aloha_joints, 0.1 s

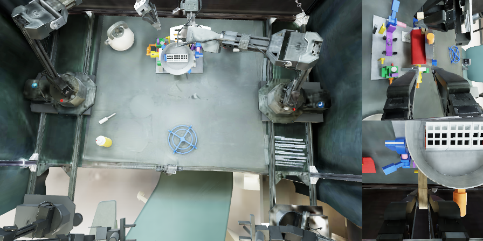R joints -17 16 -2 -32 67 83, 228 -45 163, 53 3 -85, -4 100 1, 11. L joints 53 17 -3 -49 80 45, 239 79 201, -46 -60 -65, -79 -7 61, 20. Camera -291 -28 1016, 18 0 -98, 4 -100 0
[0.918, 0.290, -0.053, -0.863, 1.395, 0.785, 0.32, -0.291, 0.279, -0.037, -0.555, 1.173, 1.441, 0.18]

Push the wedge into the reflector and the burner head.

[0.918, 0.290, -0.053, -0.863, 1.395, 0.785, 0.33, -0.281, 0.282, -0.023, -0.557, 1.167, 1.453, 0.00]
